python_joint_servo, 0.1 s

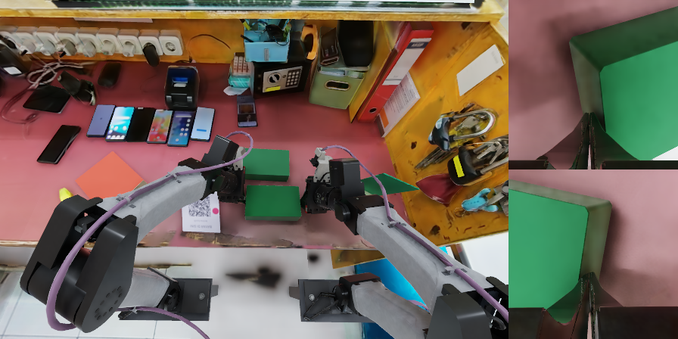R joints 9 73 30 -14 -18 9, 252 -134 46, 47 38 -80, 17 -92 -34, 0. L joints -25 93 50 -24 16 -23, 259 42 45, 22 -41 -88, -13 -91 39, 0. Camera 31 12 694, 45 0 -89, 1 -100 1
right.servo_j([0.150, 1.274, 0.528, -0.240, -0.313, 0.163])
right.gripper.move(0.000)
left.servo_j([-0.436, 1.618, 0.869, -0.418, 0.285, -0.409])
left.gripper.move(0.000)

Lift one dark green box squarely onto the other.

right.servo_j([0.148, 1.258, 0.554, -0.280, -0.335, 0.162])
left.servo_j([-0.440, 1.603, 0.895, -0.454, 0.296, -0.414])
